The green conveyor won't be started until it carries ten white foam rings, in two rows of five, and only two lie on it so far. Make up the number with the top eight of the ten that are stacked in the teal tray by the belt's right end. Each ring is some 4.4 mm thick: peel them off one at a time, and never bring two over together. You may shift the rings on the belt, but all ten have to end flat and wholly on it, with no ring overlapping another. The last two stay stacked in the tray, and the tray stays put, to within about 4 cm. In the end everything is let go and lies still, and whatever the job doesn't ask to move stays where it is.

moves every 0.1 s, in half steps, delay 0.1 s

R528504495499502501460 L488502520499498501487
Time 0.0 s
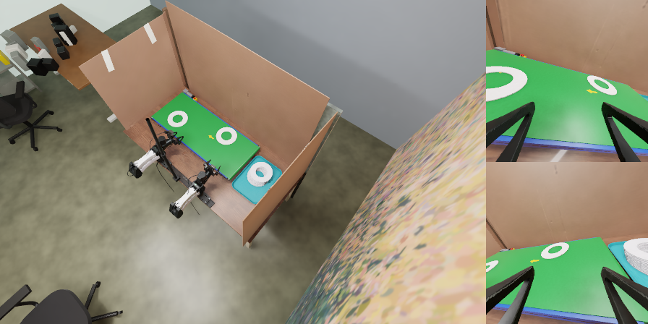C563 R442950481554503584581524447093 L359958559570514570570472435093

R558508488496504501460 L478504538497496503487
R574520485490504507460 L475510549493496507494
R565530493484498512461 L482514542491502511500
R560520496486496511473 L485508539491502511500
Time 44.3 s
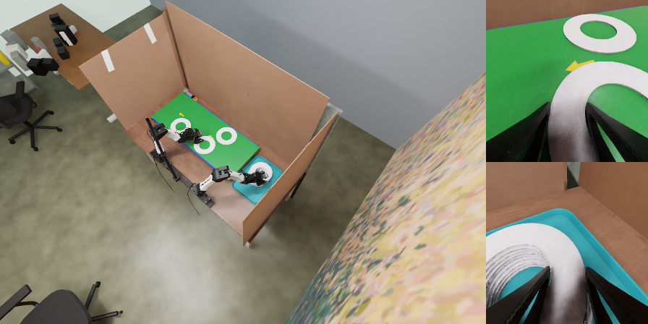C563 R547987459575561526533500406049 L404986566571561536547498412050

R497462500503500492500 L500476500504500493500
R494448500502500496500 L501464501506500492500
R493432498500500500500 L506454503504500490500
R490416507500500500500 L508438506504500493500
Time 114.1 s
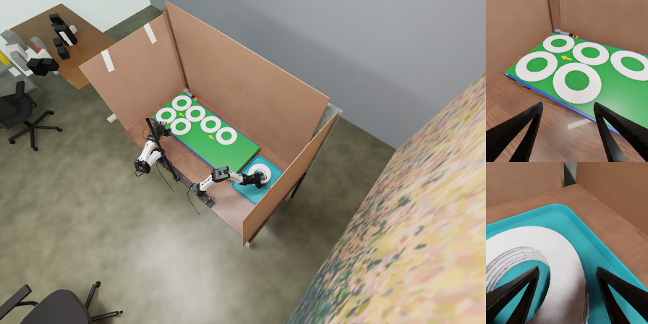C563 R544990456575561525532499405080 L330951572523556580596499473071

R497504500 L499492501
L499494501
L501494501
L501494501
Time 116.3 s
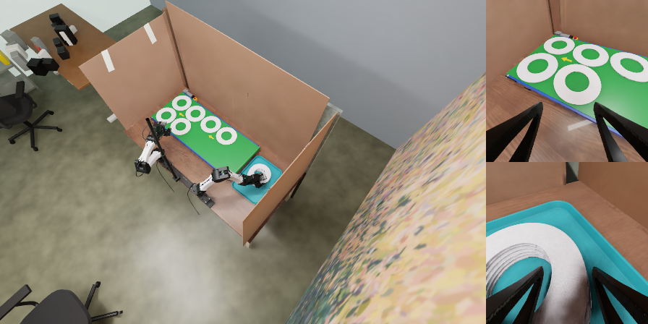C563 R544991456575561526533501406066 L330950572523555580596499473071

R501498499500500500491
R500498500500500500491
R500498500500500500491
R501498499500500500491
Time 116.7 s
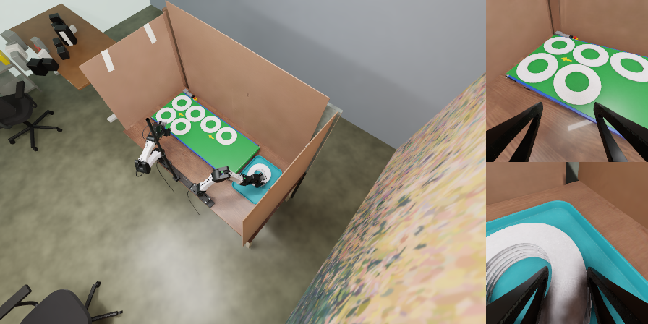C563 R544991456575561526533501406053 L330950572523555580596499473071

R500498500500500500491
R501498501500500500491
R503498500500500500495
R503498500500500500495
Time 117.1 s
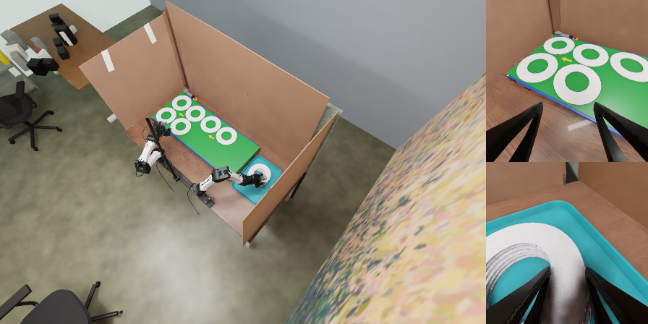C563 R544991456574561526533501406049 L330950572523555580596499473071

R501496501499500499495
R503496500499500499506
R503494500
R501488501500500497500
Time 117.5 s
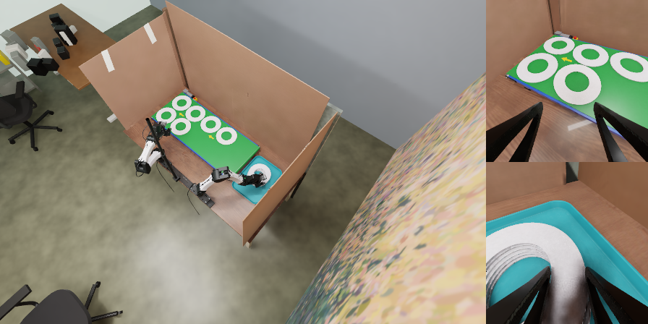C563 R544991456574561526533501406049 L330950572523555580596499473071

R501482501502500493500
R501474501502500490500
R501466501502500490500
R497460500502500490500
R499440501500500494500
R499422501500500497500
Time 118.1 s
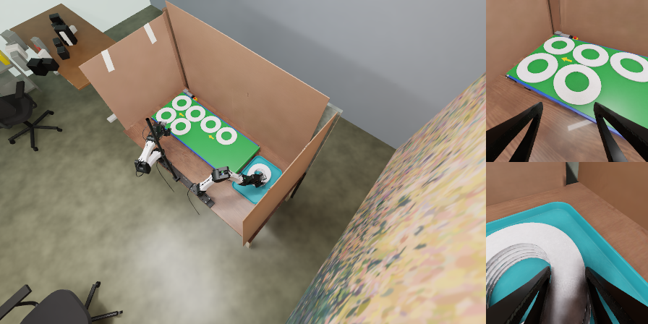C563 R544991456575561526533501406049 L330950572523555580596499473071

R498406507502500496500
R503394514503500492500
R502388523503500486500
R502384526503500483500
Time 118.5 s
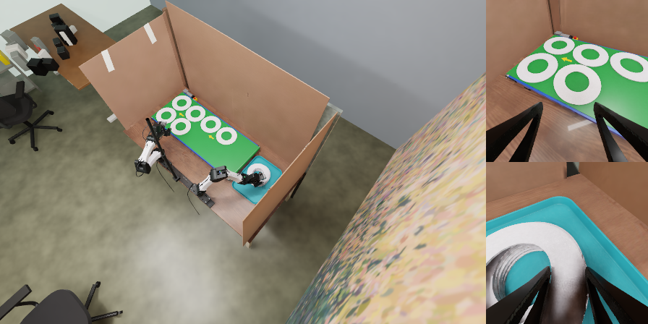C563 R540987456570567525533502405049 L330950572523555581596499473071

R508400523505500482500
R511420520505500485500
R511438514503500486500
R510442513505502487500
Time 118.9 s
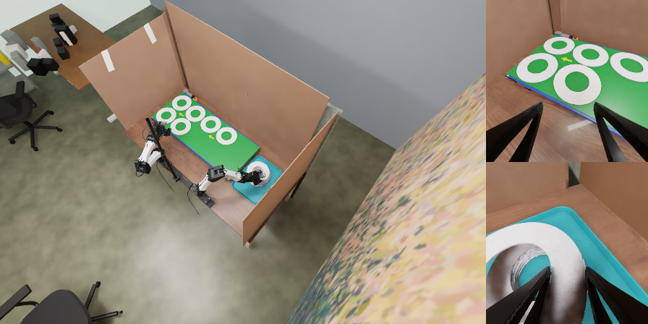C563 R539981457571566526533501406049 L330950572523555581596499473071

R510442513503502486500
R510442513503500486500
R510448510503500489500
R508462506503500492500
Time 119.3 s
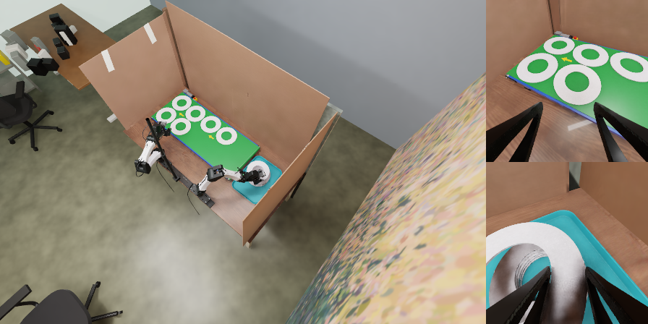C563 R540977458572564526533501406049 L330950572523555581596499473071

R507482504
R501498501
hold
hold
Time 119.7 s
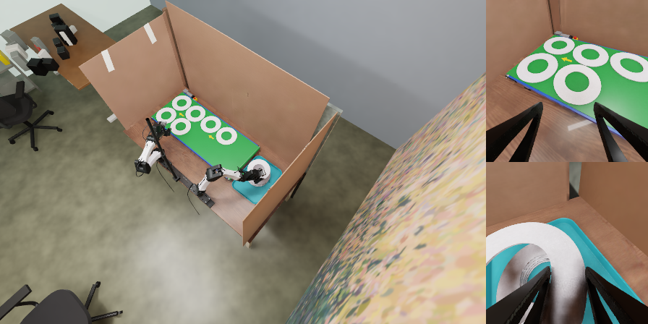C563 R541974459574561527533501406049 L330950572523555581596499473071

hold
R478502518
R455502537500498500500
R430506551499492501500
R420514552498488504500
R418520545498488507500
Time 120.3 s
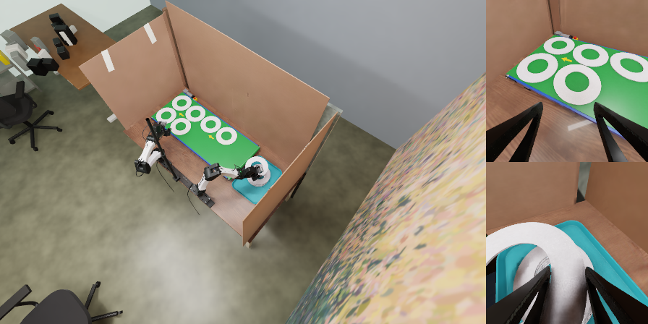C563 R535971466575559530536501407049 L330950572523555581596499473071

R420524544498488507500
R418522545497486506500
R420522546497484506500
R420522544497482506500
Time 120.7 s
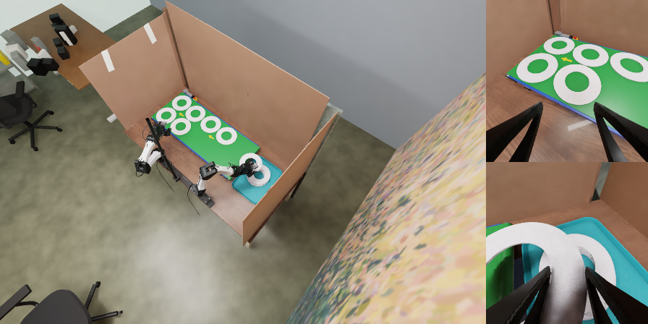C563 R524971475572559536544501410049 L330950572523555581596499473071

R420522544497482506500
R418524545497480506500
R417524546497480506500
R417524546496478507500
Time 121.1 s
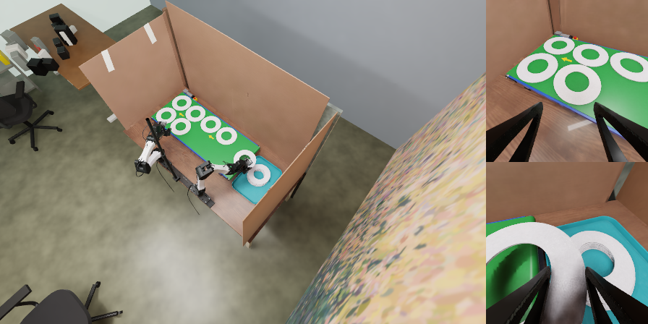C563 R513970484568559543553501415049 L330950572523555581596499473071

R417526546496478507500
R418526545496478507500
R416528545496476507500
R416528545494476506500
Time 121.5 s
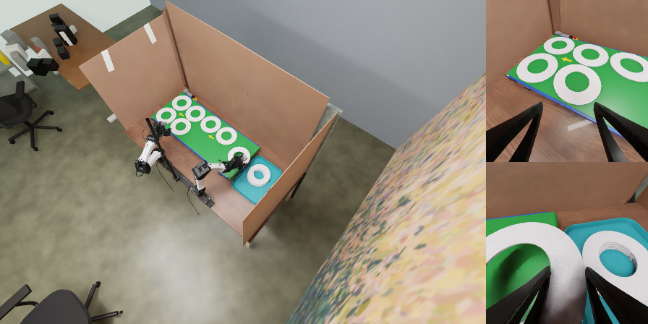C563 R502970494563559551562501422049 L330950572523555581596499473071

R416528545494474506500
R417526544496474504500
R419526542496474504500
R417528544494474506500
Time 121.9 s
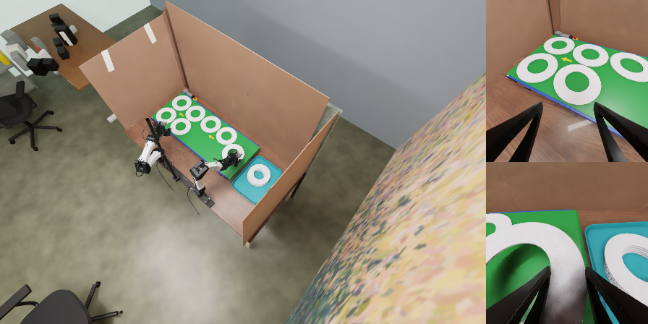C563 R490970503556559558572501430049 L330950572523555581596499473071

R417528544494474506500
R416528542494474506500
R416528539494474506500
R417528541493474504500
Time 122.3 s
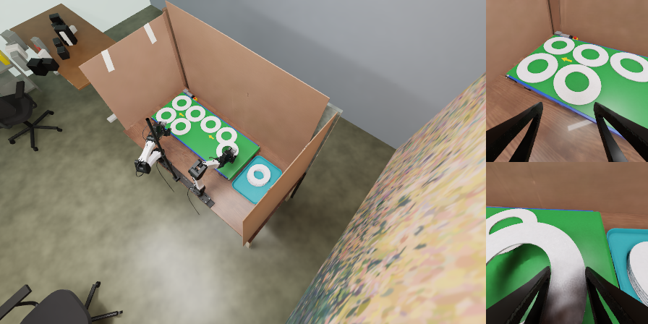C563 R479969513548558565580501440049 L330950572523555581596499473071

R419528539493474504500
R419528539493474504500
R421528539493474504500
R423528541493474504500
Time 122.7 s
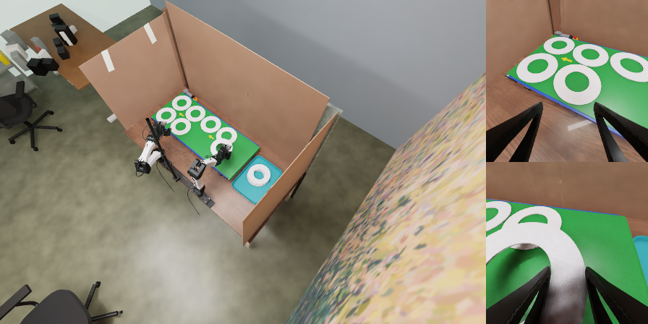C563 R467969522539558571588501452049 L330950572523555581596499473071

R424528542493476504500
R425528547493476504500
R428528549491476503500
R430532551491476503500
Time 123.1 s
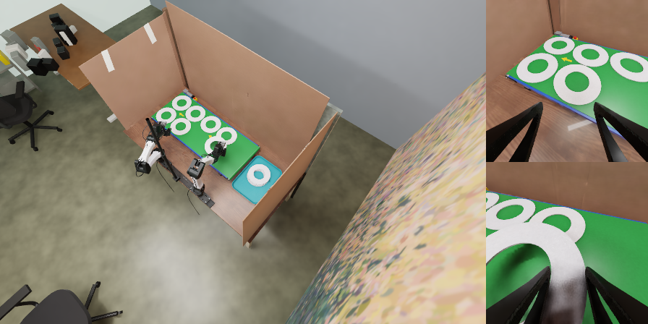C563 R454968530529557576593500464049 L330950572523555581596499473071

R431536549490476504500
R430538548490478504500
R430536548489478503500
R430536548489478503500
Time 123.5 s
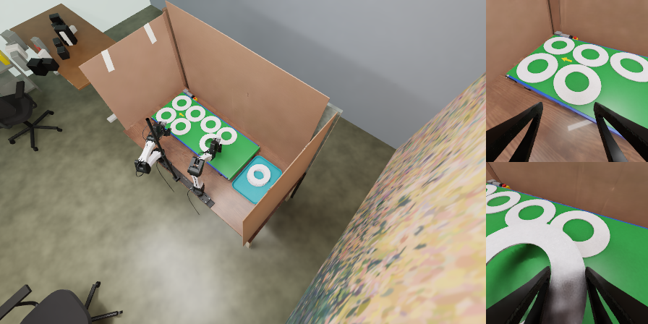C563 R443968540519557580597500476049 L330950572523555581596499473071

R433536548490480501500
R433538548490480501500
R431540547489480503500
R434542547489482503500
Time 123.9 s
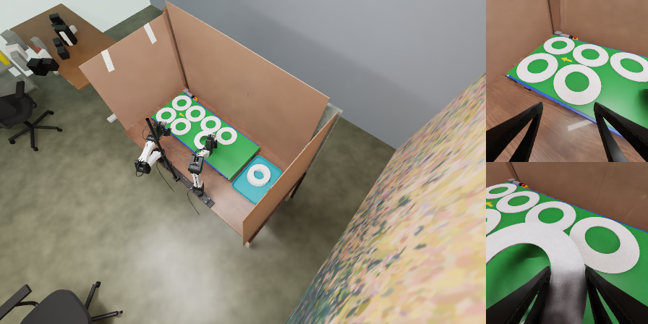C563 R431967549510557581599501488049 L330950572523555581596499473071

R434542547490484501500
R433544548490486501500
R434548547487490501500
R438552545487496501500
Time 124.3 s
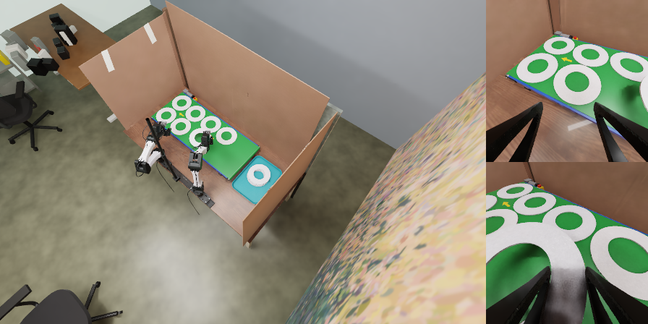C563 R419967559502557582600500498049 L330950572523555581596499473071

R445554541489500500500
R465554528489502500500
R478564518489504500500
R487570515489506500500
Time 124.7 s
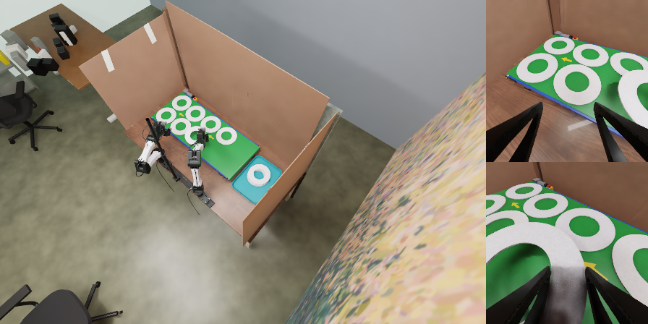C563 R409969566499557582600500501049 L330950572523555581596499473071

R486572514489504500500
R486568511489502500500
R493558507490502501500
R500554503492502500500
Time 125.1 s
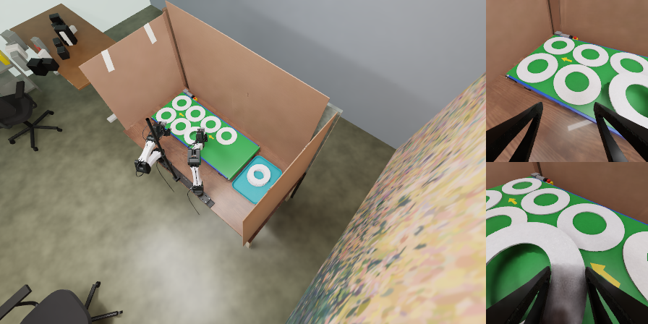C563 R406974568500558581600500500049 L330950572523555581596499473071

R503556500492502500500
R503560497492502500500
R502562496489502500500
R500566492489502500500
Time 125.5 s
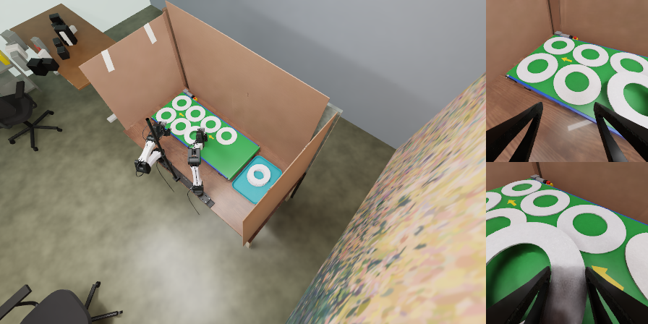C563 R406974570500557582600501500049 L330950572523555581596499473071

R502570490487502498500
R500568489487500498500
R502568487486500500500
R502564484486500500500
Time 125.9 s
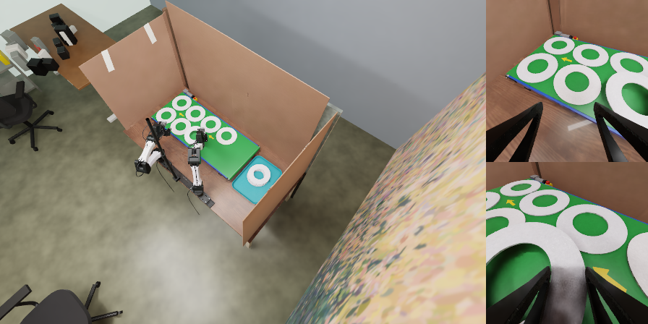C563 R406975570500556583600501499049 L330950572523555581596499473071

R502562484486500500500
R502560484486500500500
R502560484486500500500
R502554487489500500500
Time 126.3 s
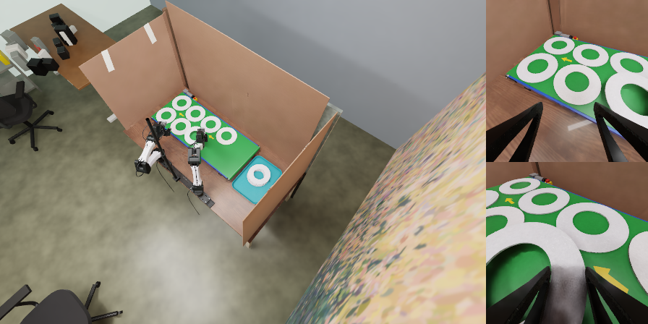C563 R406976570500557582600501499049 L330950572523555581596499473071

R502536487492500500500
R502520490
R502506496
hold
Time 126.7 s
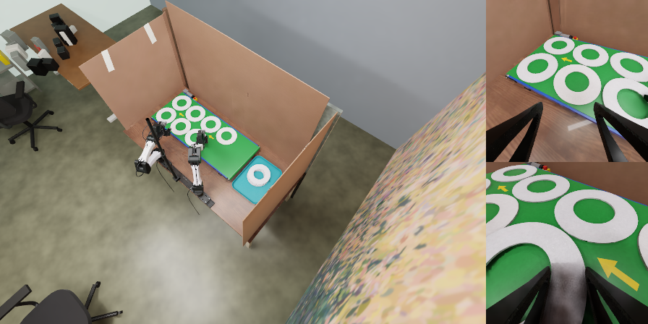C563 R406983569500561579600501499049 L330950572523555581596499473071

hold
R501480499500500500532
R501456499500500500532
R501430501500500500516
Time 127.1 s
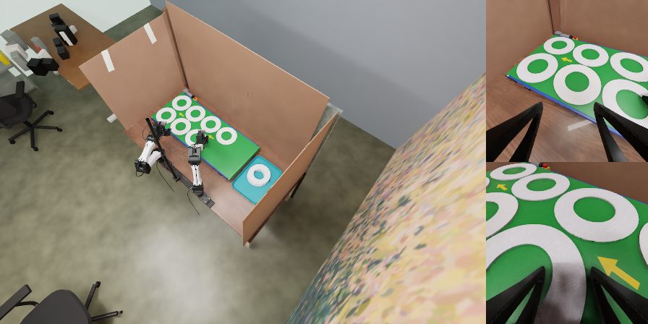C563 R406984568500563578600501499071 L330950572523555581596499473071

R500396511508500500500
R523394500514502500500
R545398490520502500500
R560416470517506500500
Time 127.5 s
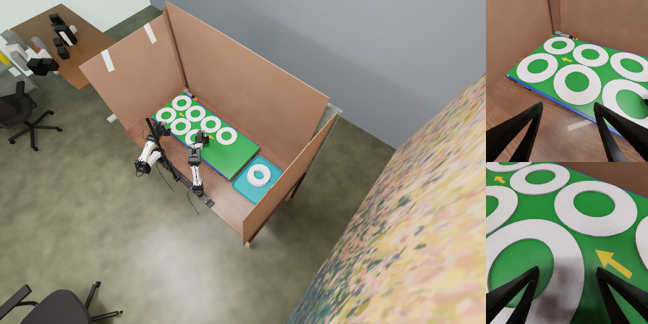C563 R407980565501566575600500498080 L330950572523555581596499473071

R573444455511510500500
R569458451508510500500
R565458452510510499500
R563454453510512499500
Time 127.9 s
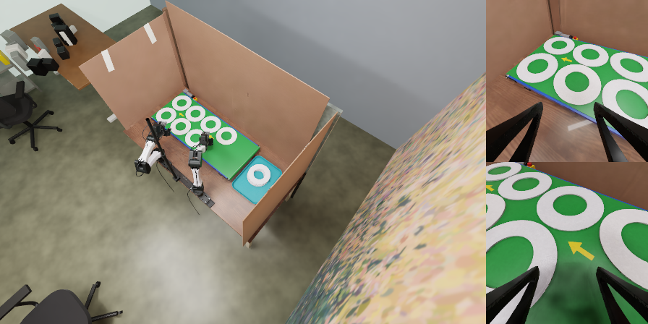C563 R419977557507565576600500490080 L330950572523555581596499473071

R565452455510512499500
R565454455511514497500
R566456453511514497500
R566460450510516499500
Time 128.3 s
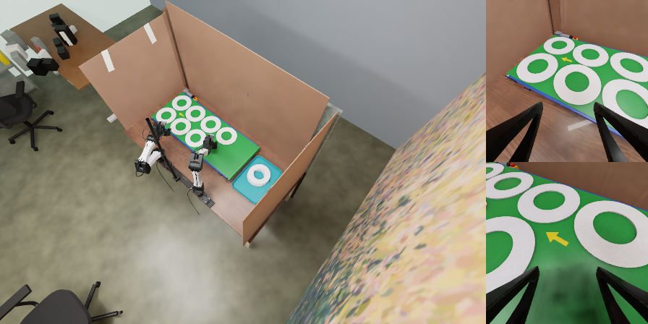C563 R430976548514565575598500481080 L330950572523555581596499473071

R567460452510516499500
R569460453511516497500
R567460452511516497500
R567462452509518497500
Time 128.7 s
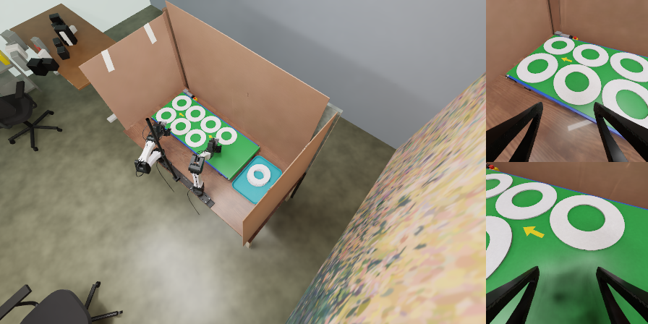C563 R440976540522565573596500472080 L330950572523555581596499473071

R565464452509518497500
R566464453509518497500
R568466449509518497500
R569466451510520496500
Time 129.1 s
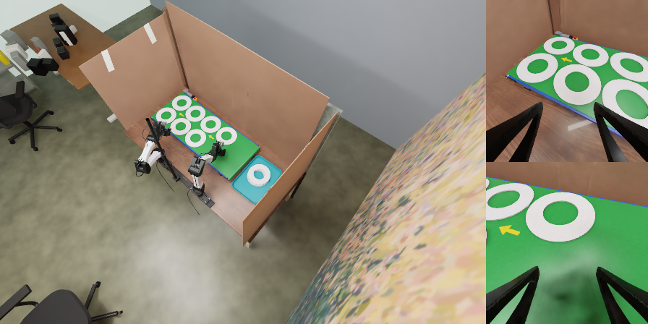C563 R452976530531565570591500459080 L330950572523555581596499473071

R566466450509518495500
R565468452507518496500
R566466450507520496500
R568466449507520496500
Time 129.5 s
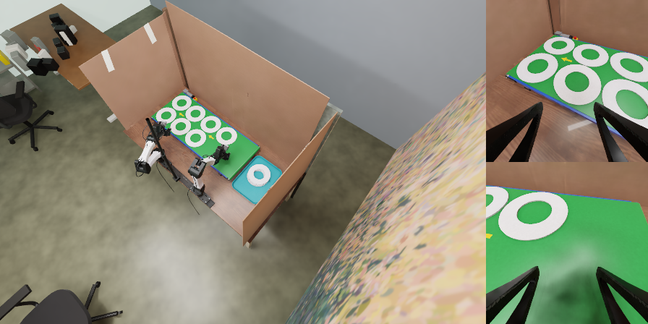C563 R463975521540564565585500448080 L330950572523555581596499473071

R566470448507520496500
R566472448507520496500
R566472448506518494500
R568470449506518494500
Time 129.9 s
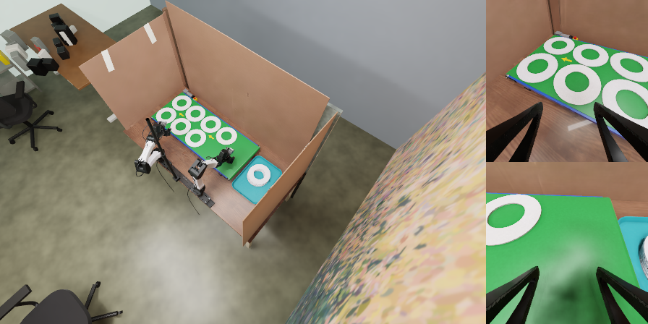C563 R475976512548564559578500437080 L330950572523555581596499473071

R566470450506518494500
R565470452506518494500
R569470453507518493500
R572470453507518493500
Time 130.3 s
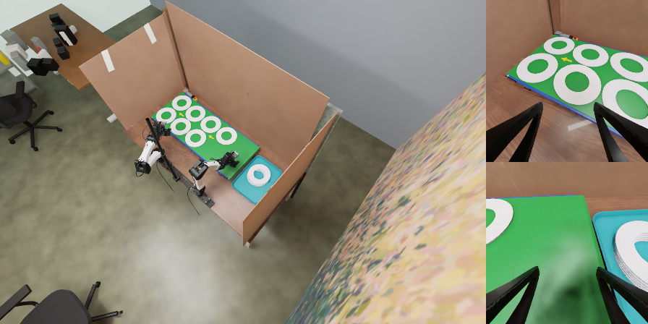C563 R485976502556564552569499427080 L330950572523555581596499473071

R573472455506518494500
R574476459506516494500
R579474461506516494500
R579476461506516494500
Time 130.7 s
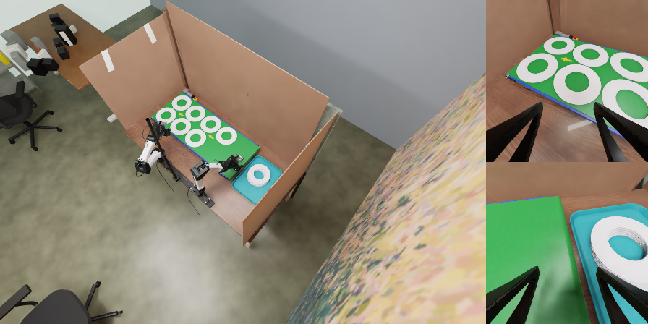C563 R495976492562564545559499419080 L330950572523555581596499473071

R580476459504514493500
R580478459504514493500
R580478459504514493500
R581478461504514493500
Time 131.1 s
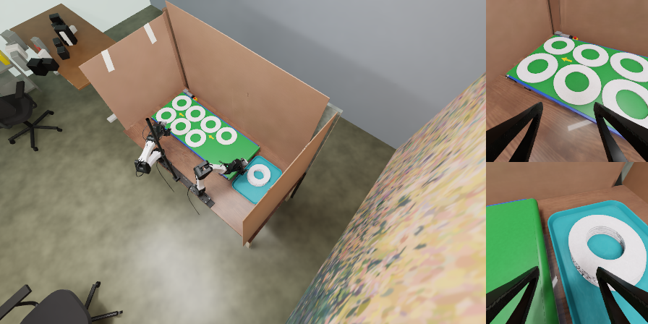C563 R506977483567564537549499413080 L330950572523555581596499473071

R581478461504514493500
R581482458504512493500
R580484456504512493500
R582484455504512493500
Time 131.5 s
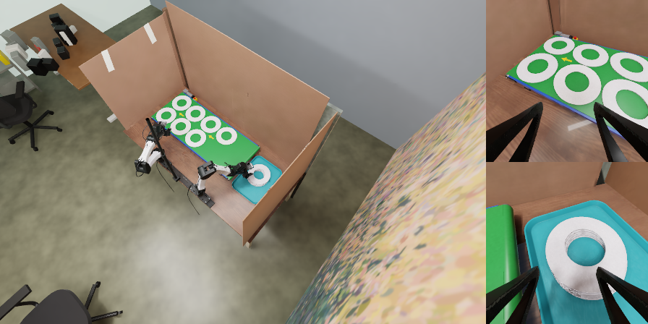C563 R516978476570564531541499409080 L330950572523555581596499473071

R580484456503512492500
R582484455503508492500
R582486455503506492500
R582488455503500492500
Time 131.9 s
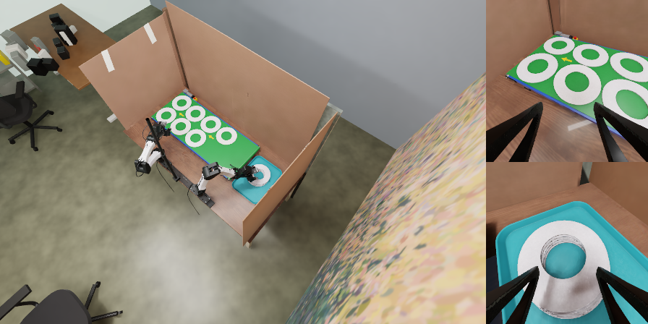C563 R528981466573564524532499405080 L330950572523555581596499473071

R579492458504496493500
R556488474504494493500
R547496483503494494500
R544500488503492494500
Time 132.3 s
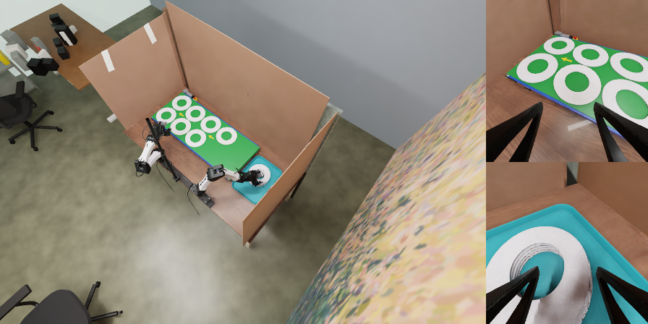C563 R537984458574564522529500404080 L330950572523555581596499473071

R546502487502494493500
R536504488502494493500
R526502498502494493500
R520492503503494492500
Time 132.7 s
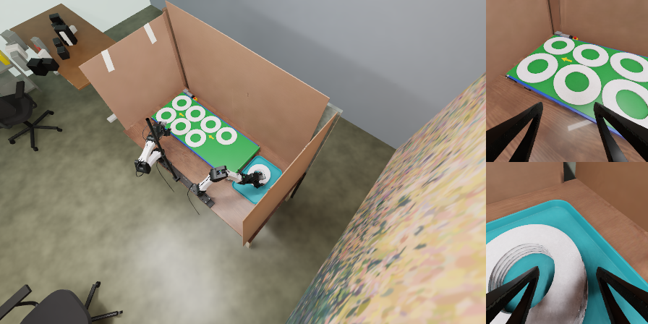C563 R541989456573564523530500405080 L330950572523555581596499473071

R518492505504496493500
R516494502503496494500
R513498502
R513500502
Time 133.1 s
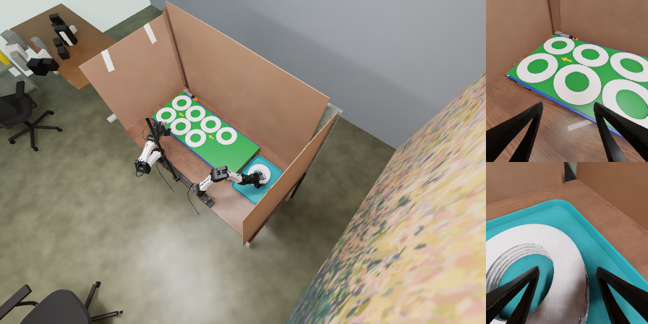C563 R542990456574563524531500405080 L330950572523555581596499473071

R513500502503496494500
R513498502503496494500
R508504500
R507506499
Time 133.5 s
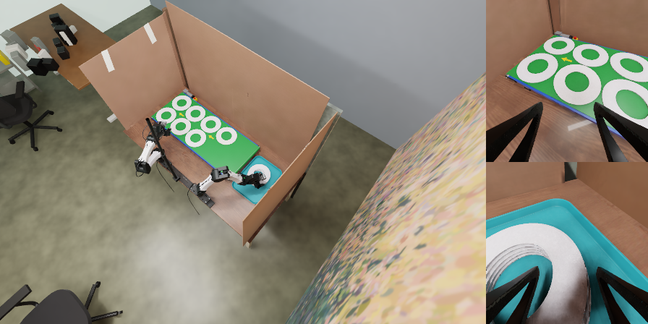C563 R542991456575562524531500405080 L330950572523555581596499473071

R507504499
R504502499
R504496499
R504494499
